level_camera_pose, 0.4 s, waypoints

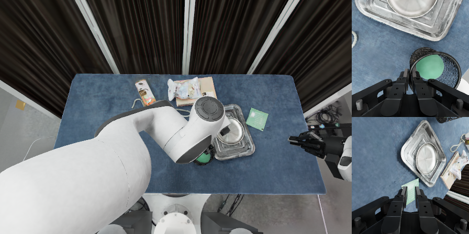R 429 683 182, -49 78 39, -62 -62 47, 14. L 73 720 186, 1 100 1, 52 0 -86, 5. Camera 854, -2 92 38, 100 2 0
R607671295451578539438438547014 L518680296501600501552500414005

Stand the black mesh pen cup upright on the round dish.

R605667296449577539439436547014 L529673307500600499551499414000
